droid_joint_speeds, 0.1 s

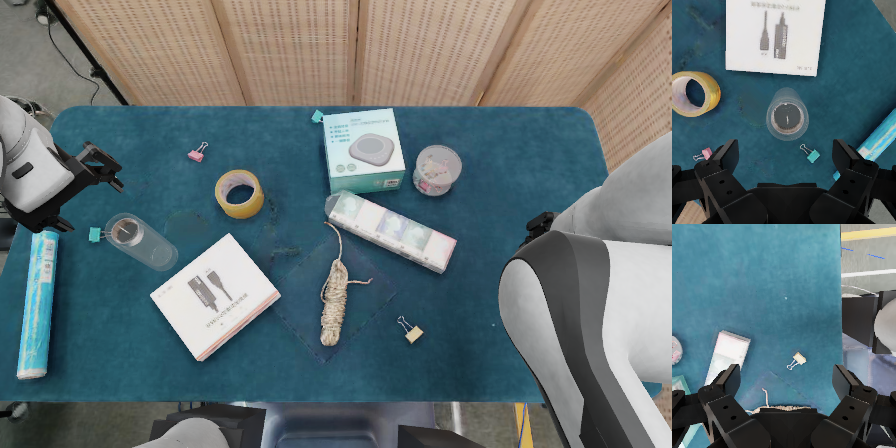R joints -1 -41 1 -155 0 112 46, 321 -250 302, -3 -2 -100, -100 1 3, 85. L joints -1 -25 23 -145 10 121 97, 379 409 279, 0 -1 -100, -80 61 -1, 85. Camera 173 1 840, 36 4 -93, 11 -99 0

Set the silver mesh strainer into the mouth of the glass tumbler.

[0.00, 0.00, 0.00, 0.00, 0.00, 0.00, 0.00, 0.00, 0.00, 0.00, 0.00, 0.01, 0.00, -0.02, 0.00, 0.00]
